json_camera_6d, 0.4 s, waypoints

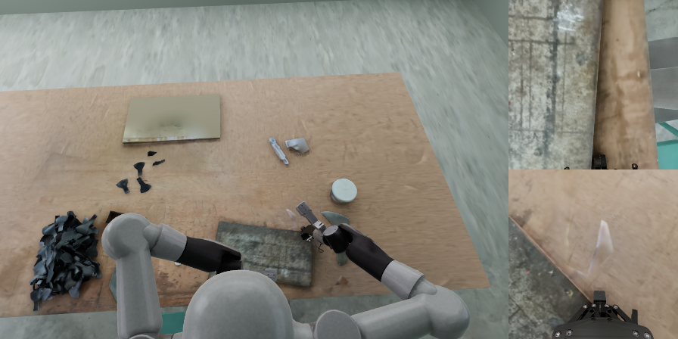R 218 264 1214, -28 6 96, 80 -54 27, 0. L -65 450 1124, 7 48 87, -3 88 -48, 0. Camera 1216, 0 -46 -89
{"right": {"position": [0.218, 0.264, 1.214], "rotation": [-0.533, -0.839, -0.110, 0.797, -0.541, 0.267], "gripper": 0.000}, "left": {"position": [-0.065, 0.450, 1.124], "rotation": [0.997, -0.007, -0.077, -0.031, 0.878, -0.478], "gripper": 0.000}}

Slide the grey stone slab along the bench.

{"right": {"position": [0.226, 0.288, 1.202], "rotation": [-0.533, -0.838, -0.117, 0.792, -0.543, 0.278], "gripper": 0.000}, "left": {"position": [-0.074, 0.442, 1.127], "rotation": [0.997, -0.012, -0.079, -0.025, 0.887, -0.461], "gripper": 0.000}}
